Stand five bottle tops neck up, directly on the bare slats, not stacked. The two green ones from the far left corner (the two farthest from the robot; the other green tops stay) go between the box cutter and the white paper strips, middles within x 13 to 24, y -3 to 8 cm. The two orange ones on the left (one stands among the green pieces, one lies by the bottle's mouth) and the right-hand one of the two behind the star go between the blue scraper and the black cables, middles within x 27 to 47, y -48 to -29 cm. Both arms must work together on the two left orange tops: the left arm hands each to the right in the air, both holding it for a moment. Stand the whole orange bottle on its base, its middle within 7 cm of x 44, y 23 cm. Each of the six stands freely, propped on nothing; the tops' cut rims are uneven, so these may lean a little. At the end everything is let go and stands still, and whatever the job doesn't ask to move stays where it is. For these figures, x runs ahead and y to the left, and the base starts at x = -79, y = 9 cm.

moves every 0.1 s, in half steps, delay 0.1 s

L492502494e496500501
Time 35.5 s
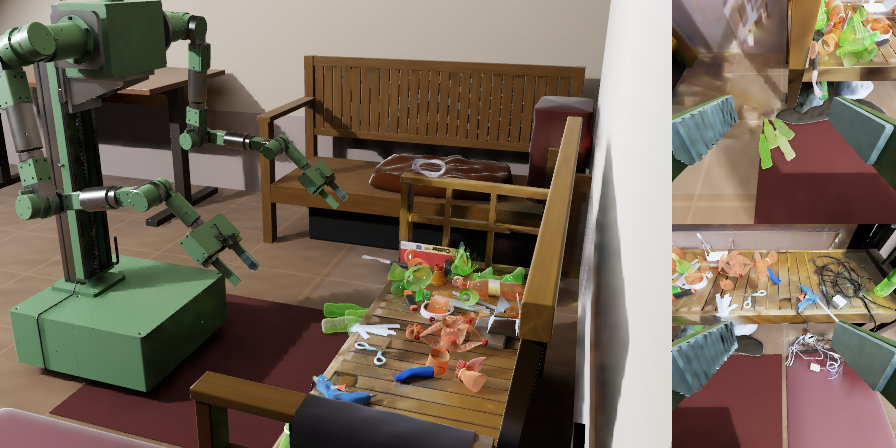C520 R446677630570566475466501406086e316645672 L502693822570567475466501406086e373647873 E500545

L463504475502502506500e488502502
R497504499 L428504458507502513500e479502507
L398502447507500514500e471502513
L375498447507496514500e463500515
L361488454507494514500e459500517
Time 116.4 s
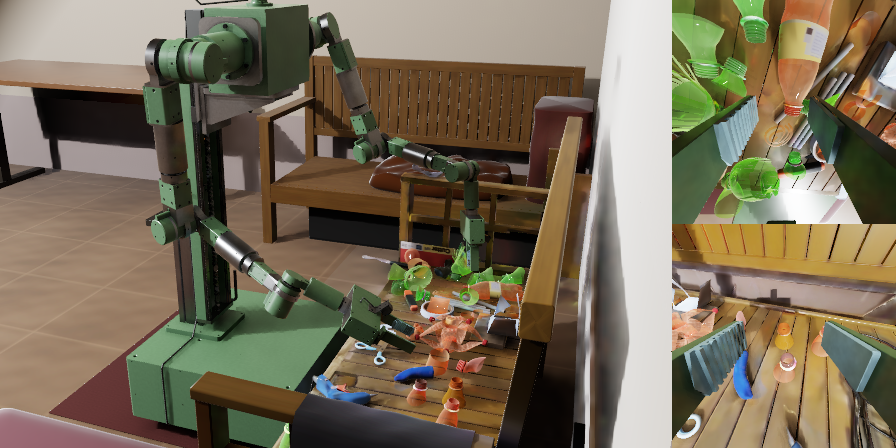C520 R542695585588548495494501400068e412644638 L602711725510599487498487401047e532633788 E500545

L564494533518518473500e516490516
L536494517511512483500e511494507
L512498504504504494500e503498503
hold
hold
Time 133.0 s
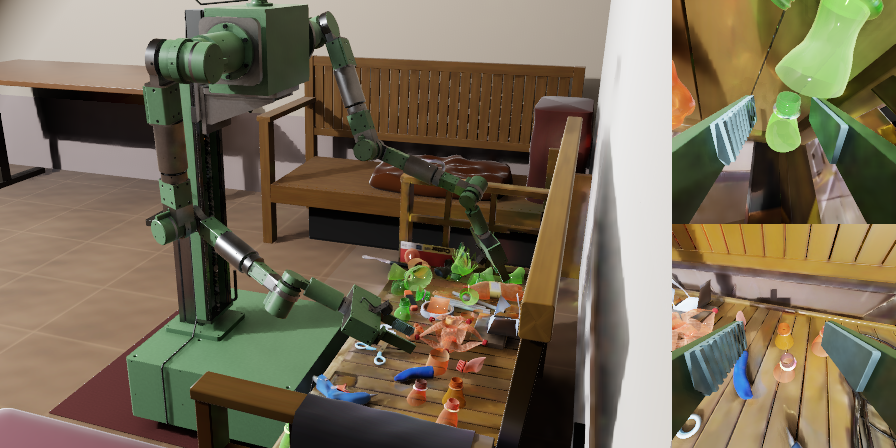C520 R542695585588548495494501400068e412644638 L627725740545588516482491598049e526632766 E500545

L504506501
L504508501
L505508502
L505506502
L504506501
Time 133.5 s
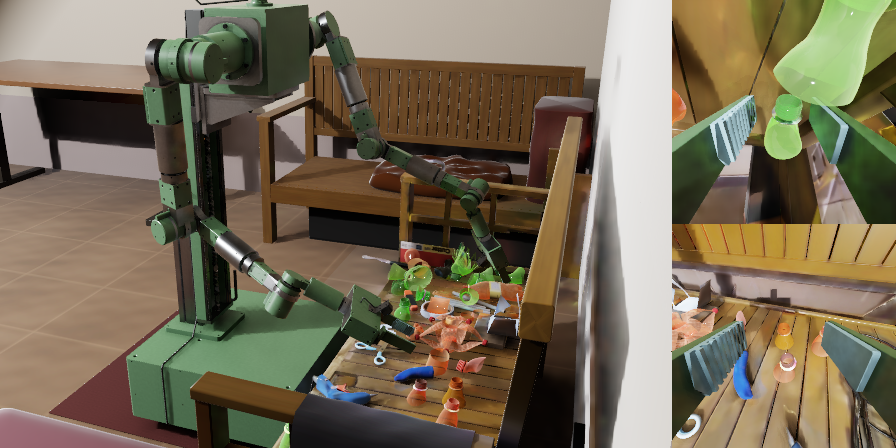C520 R542695585588548495494501400068e412644638 L628727741545588516482491598049e528630766 E500545

L504508501
L505506502
L505506502
L504508501
L504508501
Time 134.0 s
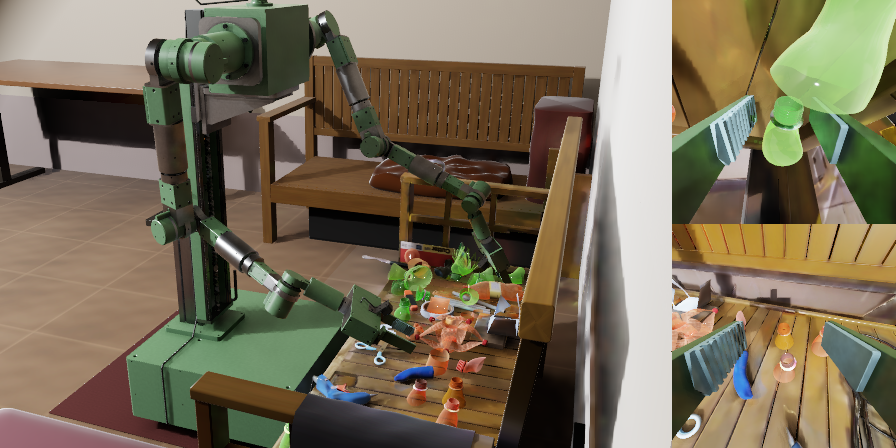C520 R542695585588548495494501400068e412644638 L629729741545588516482491598049e531628766 E500545

L505506502
L505506502
L504506501
L504508501
L504506501
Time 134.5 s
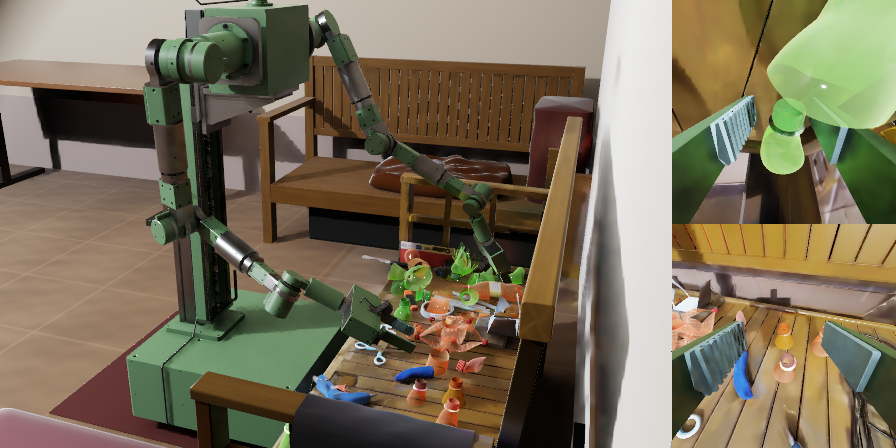C520 R542695585588548495494501400068e412644638 L631730741546588516482492598049e534627765 E500545

L500500500 B500500500
L500500500
L495502504
L496488499
L490488501
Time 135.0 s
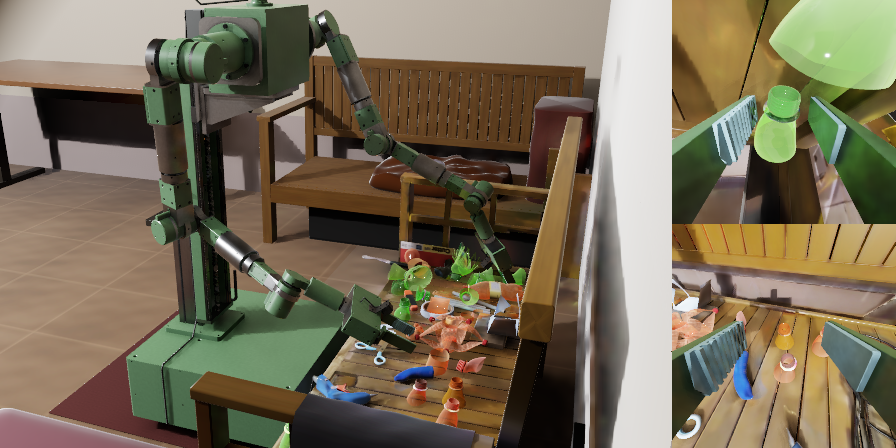C520 R542695586588548495494501400068e412644638 L631729742546587516482492598048e533627766 E500545

L493490498
L494502500
hold
hold
hold
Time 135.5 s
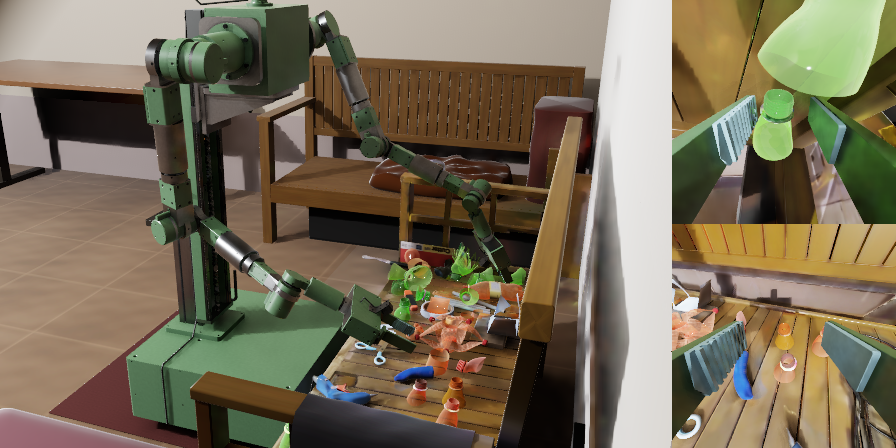C520 R542695586588548495494501400068e412644638 L630728743546587516481492598048e531629767 E500545

hold
L506500494
L509502490
L506500494500500500495
L505498496499500498495
L500500500500500500492
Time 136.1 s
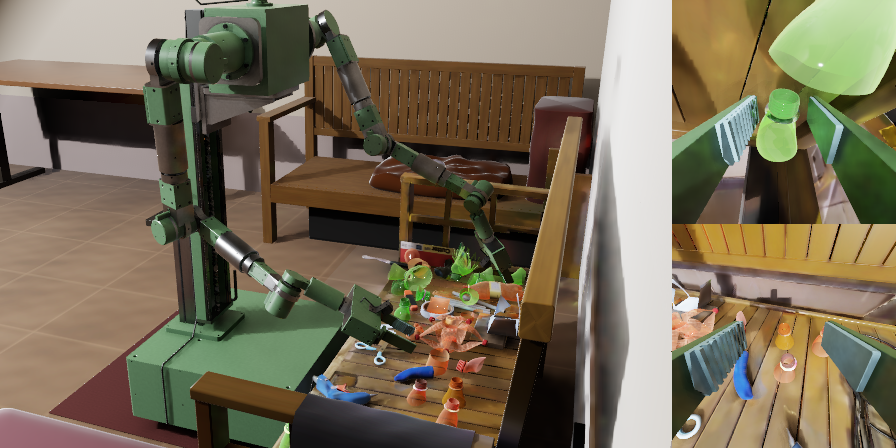C520 R542695586588548495494501400068e412644638 L631728742545588516481491598045e533627766 E500545

L500500500500500500492
L500500500500500500492
L500500500500500500492
L500500500500500500492
L500500500500500500492
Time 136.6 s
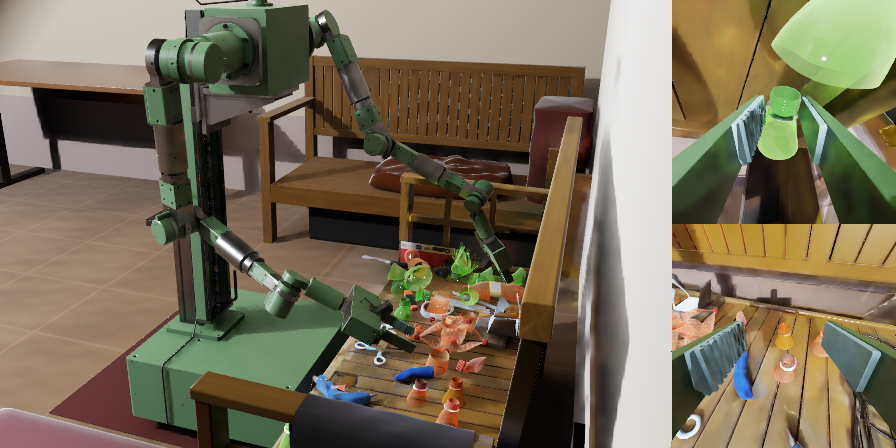C520 R542695586588548495494501400068e412644638 L631728741546587516481492598031e533627766 E500545

L500500500500500500492
L500502500500500500492
L500500500500500500492
L500500500500500500492
L500500500500500500492
